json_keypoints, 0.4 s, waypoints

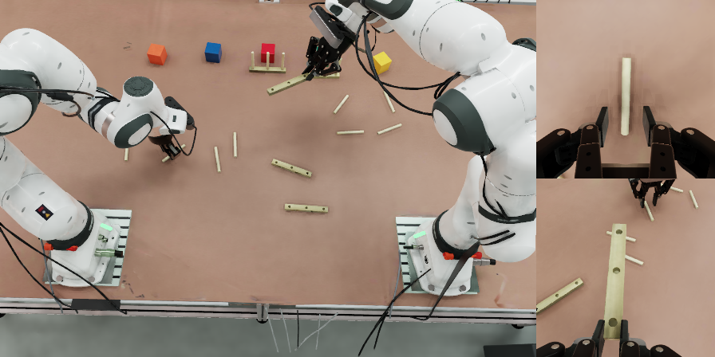R 427 -119 243, -30 54 -79, 87 49 0, 17. L 274 311 27, 0 0 -100, -71 -71 0, 40. Camera -315 0 1169, 40 -1 -91, 2 -100 2
{"right": {"points": [462.4, -183.6, 337.1, 410.3, -127.8, 242.7, 442.7, -109.7, 242.7]}, "left": {"points": [274.1, 311.0, 146.7, 252.6, 290.3, 26.7, 295.0, 332.4, 26.7]}}

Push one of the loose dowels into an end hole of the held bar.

{"right": {"points": [462.6, -183.9, 337.0, 417.9, -123.8, 242.7, 435.5, -114.1, 242.8]}, "left": {"points": [278.3, 310.3, 134.4, 255.9, 289.6, 14.5, 299.7, 331.3, 14.3]}}
